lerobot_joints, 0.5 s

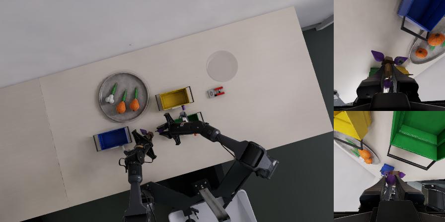R joints 38 120 -75 79 27 53, 306 130 112, 15 77 -62, -94 -10 -34, 26. L joints -10 88 -40 -29 31 -96, 285 203 104, 29 -29 -91, 92 35 18, 15. Camera 339 94 1481, 4 -1 -100, -28 -96 0
{"right_j1.pos": 37.8, "right_j2.pos": 119.9, "right_j3.pos": -75.0, "right_j4.pos": 79.0, "right_j5.pos": 27.4, "right_j6.pos": 53.2, "right_grip.pos": 26, "left_j1.pos": -10.4, "left_j2.pos": 87.7, "left_j3.pos": -39.7, "left_j4.pos": -28.7, "left_j5.pos": 31.5, "left_j6.pos": -95.6, "left_grip.pos": 15}

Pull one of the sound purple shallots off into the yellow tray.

{"right_j1.pos": 36.3, "right_j2.pos": 119.4, "right_j3.pos": -90.3, "right_j4.pos": 53.7, "right_j5.pos": 32.4, "right_j6.pos": 44.9, "right_grip.pos": 20, "left_j1.pos": 1.8, "left_j2.pos": 99.4, "left_j3.pos": -53.2, "left_j4.pos": -49.1, "left_j5.pos": 38.8, "left_j6.pos": -98.8, "left_grip.pos": 0}
